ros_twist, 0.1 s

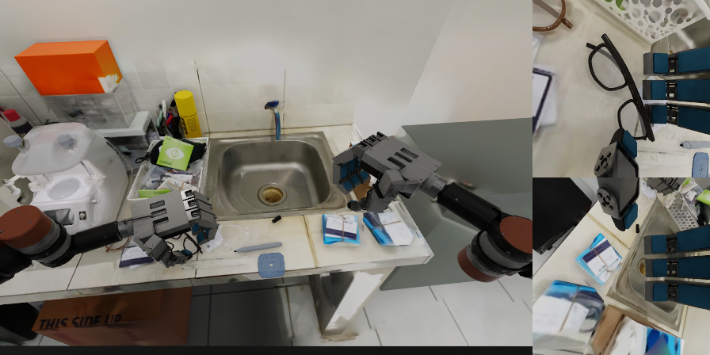R 510 -189 158, 1 19 -98, -99 -10 -3, 22, tips -99 -67 135, -92 -101 129, -68 -118 126, -41 -131 121. L 464 189 12, 9 -6 -99, 81 -58 11, 19, tips -99 69 133, -92 103 128, -62 113 121, -35 125 114. Base. Head 0 46. Camera 129 0 613, 70 0 -72, 0 -100 0

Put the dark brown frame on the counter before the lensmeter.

right_twist: {linear: {x: 0.000, y: 0.000, z: 0.000}, angular: {x: 0.00, y: 0.00, z: 0.00}}
right_gripper: {position: 0.024}
right_thumb: {thumb_x: 0.000, thumb_y: 0.000, thumb_z: 0.000}
right_index: {index_x: 0.000, index_y: 0.000, index_z: 0.000}
right_middle: {middle_x: 0.000, middle_y: 0.000, middle_z: 0.000}
right_ring: {ring_x: 0.000, ring_y: 0.000, ring_z: 0.000}
left_twist: {linear: {x: -0.032, y: -0.012, z: 0.000}, angular: {x: 0.00, y: 0.00, z: 0.02}}
left_gripper: {position: 0.019}
left_thumb: {thumb_x: 0.006, thumb_y: 0.010, thumb_z: -0.007}
left_index: {index_x: 0.000, index_y: 0.000, index_z: 0.000}
left_middle: {middle_x: 0.000, middle_y: 0.000, middle_z: 0.000}
left_ring: {ring_x: 0.000, ring_y: 0.000, ring_z: 0.000}
cmd_vel: {linear: {x: 0.000, y: 0.000}, angular: {z: 0.00}}
head: {pan: 0.00, tilt: 0.00}
